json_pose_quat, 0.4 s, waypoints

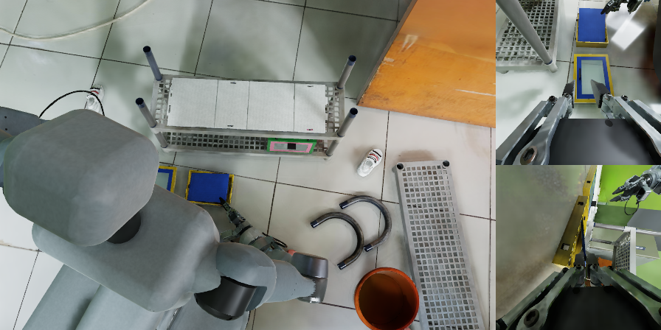R 238 -16 43, 43 89 -19, -10 25 96, 4. L 199 317 111, 25 -62 -74, -92 -39 1, 29. Camera 1 -248 1521, 26 13 -96, 46 -89 0
{"right": {"position": [0.238, -0.016, 0.043], "rotation": [0.202, 0.097, 0.764, 0.605], "gripper": 0.004}, "left": {"position": [0.199, 0.317, 0.111], "rotation": [0.203, 0.778, -0.515, 0.298], "gripper": 0.029}}

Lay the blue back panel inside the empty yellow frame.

{"right": {"position": [0.236, -0.016, 0.043], "rotation": [0.201, 0.097, 0.764, 0.605], "gripper": 0.000}, "left": {"gripper": 0.030}}
